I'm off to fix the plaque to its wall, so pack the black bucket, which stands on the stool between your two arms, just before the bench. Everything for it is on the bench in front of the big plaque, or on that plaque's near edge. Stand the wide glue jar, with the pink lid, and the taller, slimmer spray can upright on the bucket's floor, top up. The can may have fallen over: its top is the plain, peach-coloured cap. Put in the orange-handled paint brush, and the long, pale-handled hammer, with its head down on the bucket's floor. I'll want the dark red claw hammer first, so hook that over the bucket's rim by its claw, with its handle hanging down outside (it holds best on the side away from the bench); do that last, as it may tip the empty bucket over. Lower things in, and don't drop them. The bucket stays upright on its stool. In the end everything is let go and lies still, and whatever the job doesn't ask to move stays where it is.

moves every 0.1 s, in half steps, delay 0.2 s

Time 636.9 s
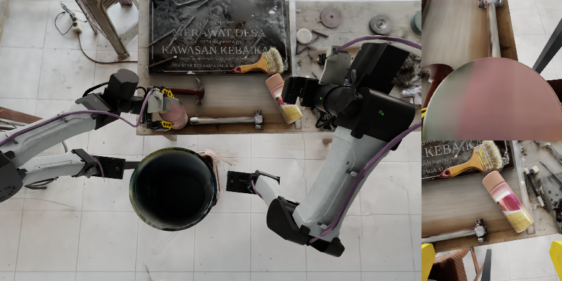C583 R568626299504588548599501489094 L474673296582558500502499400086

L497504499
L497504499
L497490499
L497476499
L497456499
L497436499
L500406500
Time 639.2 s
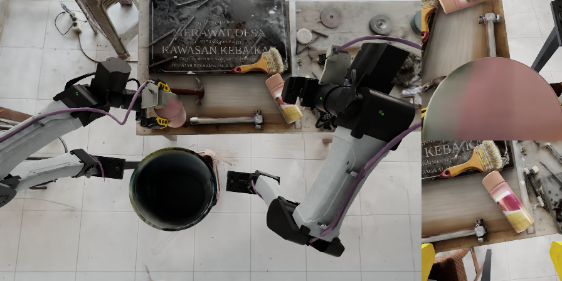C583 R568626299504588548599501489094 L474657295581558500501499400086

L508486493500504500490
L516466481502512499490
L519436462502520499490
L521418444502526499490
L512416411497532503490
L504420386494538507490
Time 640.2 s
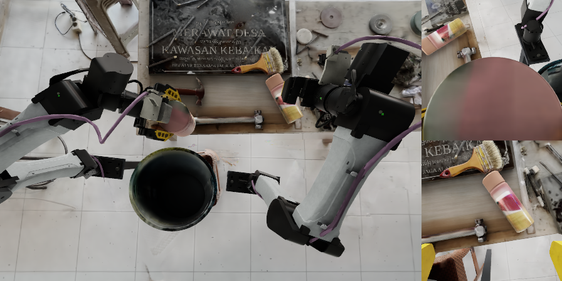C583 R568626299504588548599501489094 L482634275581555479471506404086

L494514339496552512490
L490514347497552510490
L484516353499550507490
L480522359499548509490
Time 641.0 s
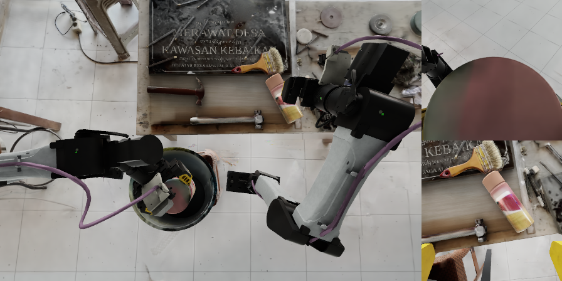C583 R568626299504588548599501489094 L481636224553557438423503436086

L491540473501508508490
L493538488502504510490
L495534498502500510490
L496532500502500510490
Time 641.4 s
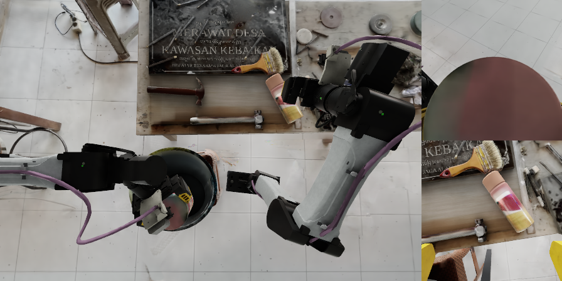C583 R568626299504588548599501489094 L480638218549557434418504442086

L494532500502500510490
L493534499502500510490
L493530499502500510490
L494522500501500508490
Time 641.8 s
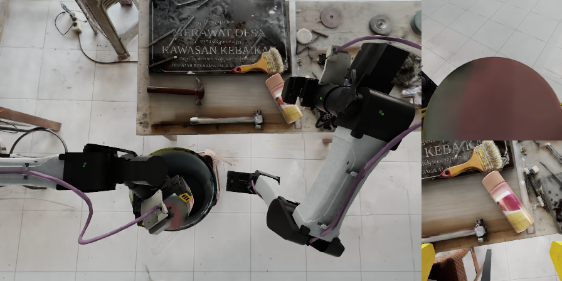C583 R568626299504588548599501489094 L480639218548558434418503442086

L496510501
L497504503
L497504503
L497504503
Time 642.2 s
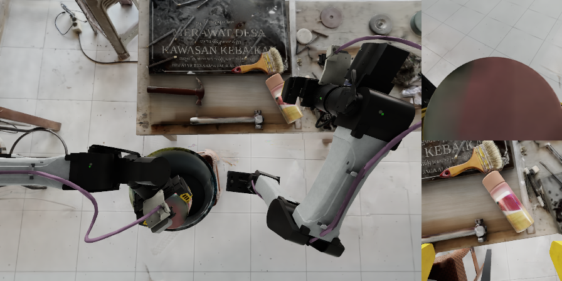C583 R568626299504588548599501489094 L480641218547559434418501443086

L499526498
L502548495
L508572488503498501490
L516578485
L527576481501496493490
L536574481501496491490
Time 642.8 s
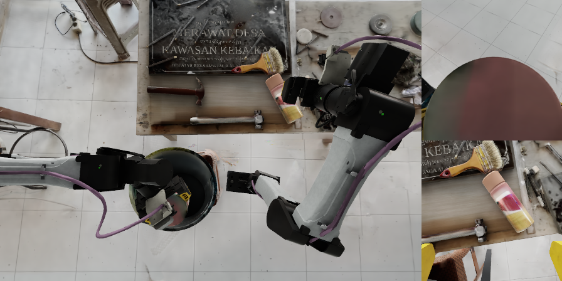C583 R568626299504588548599501489094 L478653216543562434417498444086

L540572482500496489490
L542570481500494489490
L542570481499494487490
L541570479499494487490
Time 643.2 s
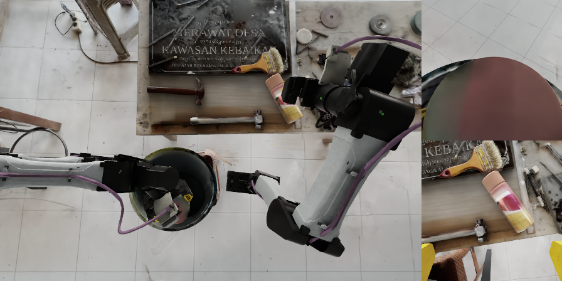C583 R568626299504588548599501489094 L480671213541564435417497444086

L542570481499496487490
L542568481499496487490
L543568483499494486490
L540570482499494486490
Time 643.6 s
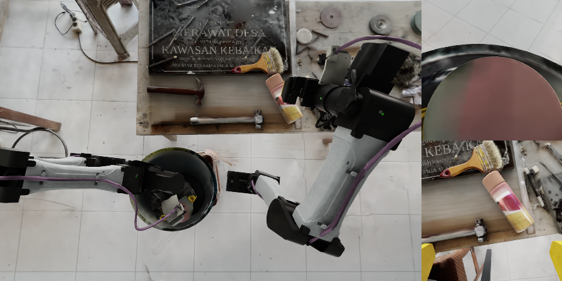C583 R568626299504588548599501489094 L482686210540565436417496444086

L537572485497494486490
L535572486497494486490
L534564488499494486490
L533556491498496484490
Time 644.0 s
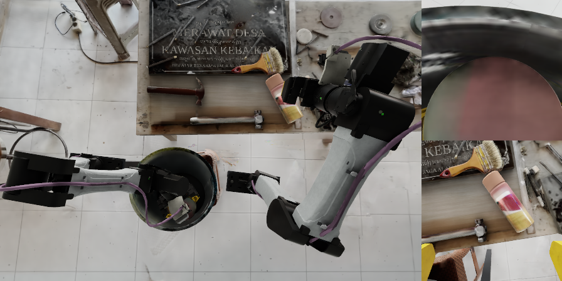C583 R568626299504588548599501489094 L484702207540565436417496444086

L529540493498496484490
L526532496496496484490
L523522497497496486490
L518518497498496490490
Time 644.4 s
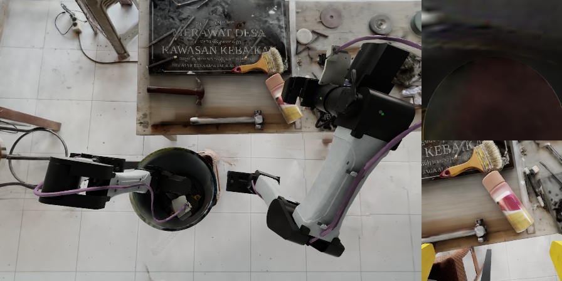C583 R568626299504588548599501489094 L485711207542565436417498444086

L514508499499496492490
L512500497499496492490
L512496497499496492490
L510496498498496494490
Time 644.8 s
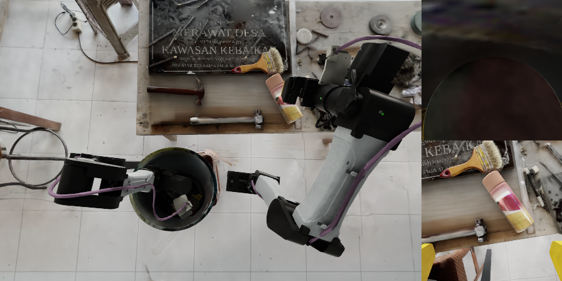C583 R568626299504588548599501489094 L486714206543563436417499444086

L507500501
L505502502
L505502502
L503500501
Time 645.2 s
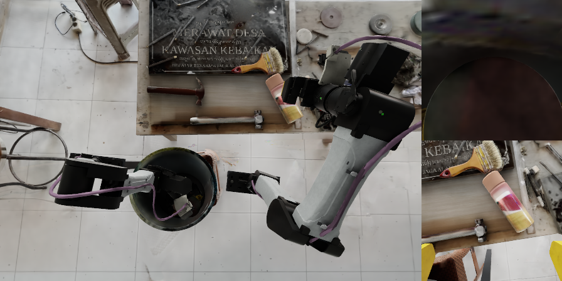C583 R568626299504588548599501489094 L487713206545562436418500443086

L503498501
hold
hold
L502506499
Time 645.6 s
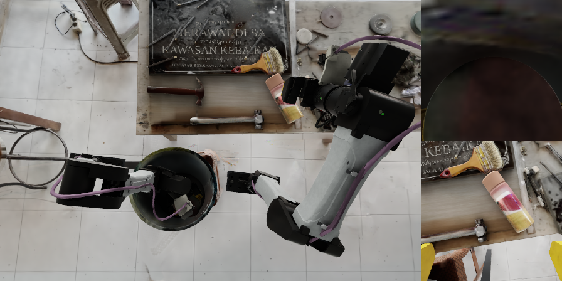C583 R568626299504588548599501489094 L488713206546562436419500442086

L500514500
L500520500
L500524500
L500518500
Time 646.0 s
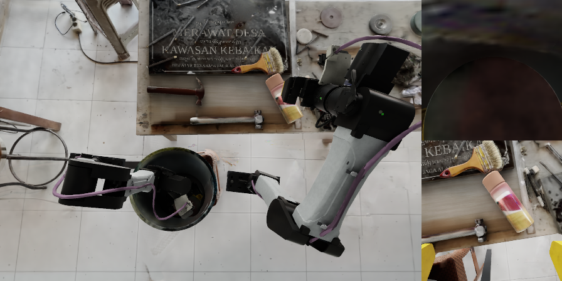C583 R568626299504588548599501489094 L488714206546561436419501442086

L496518501
L494518502504500505514
L493518505504500505509
L493518505504500505508
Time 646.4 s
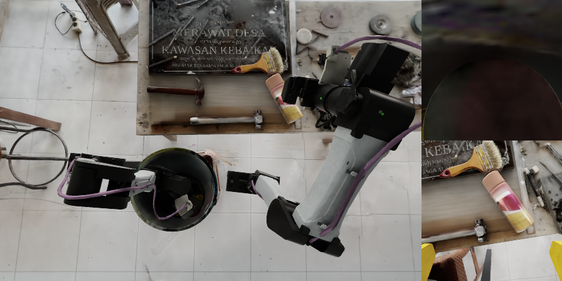C583 R568626299504588548599501489094 L489714205548559435419502442090

L486524508504500511500
L484526509505500513500
L484524509505498513500
L483504507505498513500
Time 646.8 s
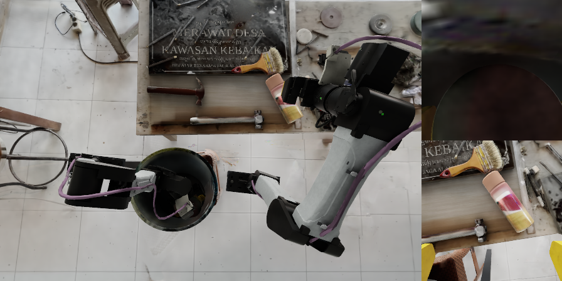C583 R568626299504588548599501489094 L490714205548558434418504443094

L485482506504498511500
L490448506503498507500
L497412508
L499426507
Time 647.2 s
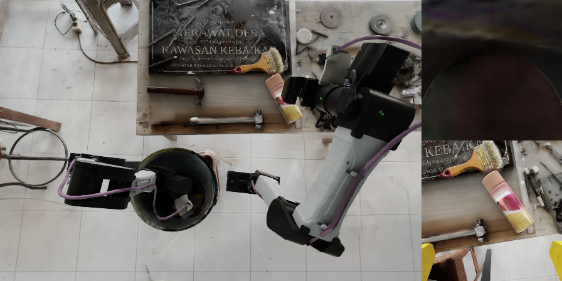C583 R568626299504588548599501489094 L487714206545562435418500443094

L493460505
L489496504502500506500
L489502504502500506500
L493498505
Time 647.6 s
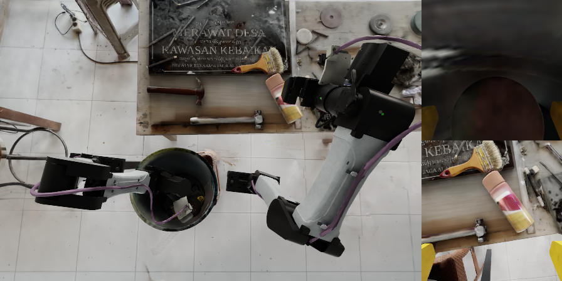C583 R568626299504588548599501489094 L488705206546561435418501443094

L495496504
L497494503
L501492504
L501490504
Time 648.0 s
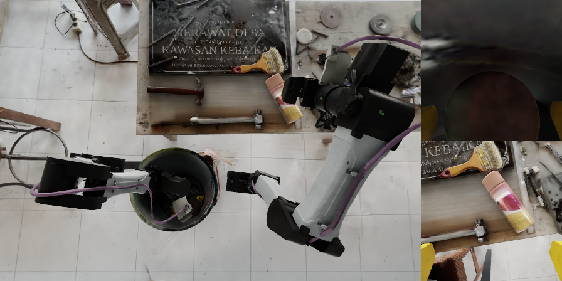C583 R568626299504588548599501489094 L487706206545562435418500443094

L503492503
L501496502
hold
hold
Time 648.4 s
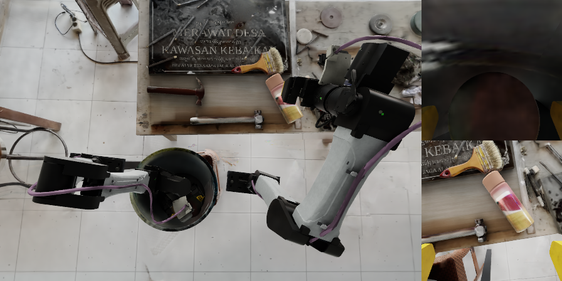C583 R568626299504588548599501489094 L488705206546561436418501443094

hold
R498522516489494494500 L498488501
R495544530478488489500 L496476501
R496570549472484483500 L495460504
R498582559470482480500 L495454504
R500590569470480473500 L492450507
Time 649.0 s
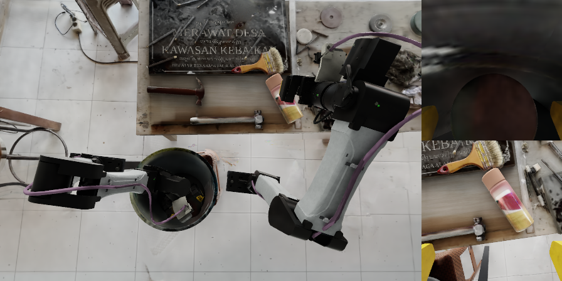C583 R567631302504591540600498493094 L488701206546561436418502443094

R502594579468478470500 L490448508
R502604592460474464500 L491438510
R505610599454472460500 L491428510
R508604600451470457500 L487414512
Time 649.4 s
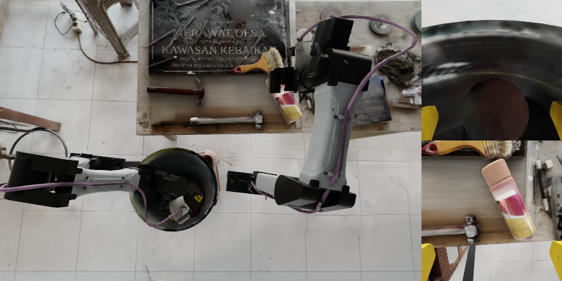C583 R564651316513597519598485510094 L486691209548561437419503442094

R509600587448468456500 L484408513498502505500
R510588558447472459500 L468414539494488513500
R513580532446474461500 L453426566494474522500
R517562506453480469500 L435440595492458529500
